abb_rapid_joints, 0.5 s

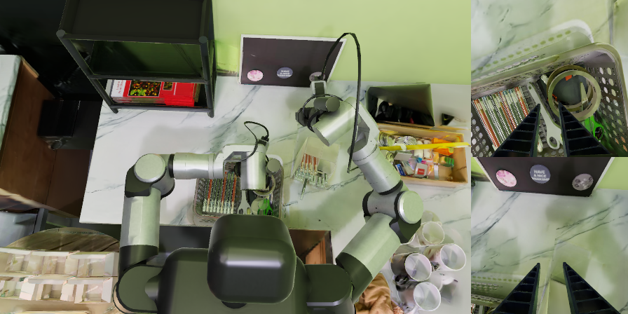R joints -72 -61 32 -94 -66 90 -54, 537 -233 216, 54 7 -84, 11 -99 -1, 33. L joints -91 26 -66 -95 72 90 20, 360 -59 87, 23 -8 -97, -33 -94 0, 27. Camera 44 11 1186, 33 -1 -94, 3 -100 2
T_ROB_R: MoveAbsJ [-72.1,-60.5,32.1,-94.0,-65.7,89.8,-53.7], vmax, fine, tool0;
T_ROB_R: g_MoveTo 33.1;
T_ROB_L: MoveAbsJ [-90.7,26.4,-66.1,-95.3,71.9,90.2,20.0], vmax, fine, tool0;
T_ROB_L: g_MoveTo 27.3;

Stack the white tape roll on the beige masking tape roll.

T_ROB_R: g_MoveTo 33.5;
T_ROB_L: MoveAbsJ [-87.1,24.8,-69.5,-93.0,68.1,86.2,20.7], vmax, fine, tool0;
T_ROB_L: g_MoveTo 0.0;
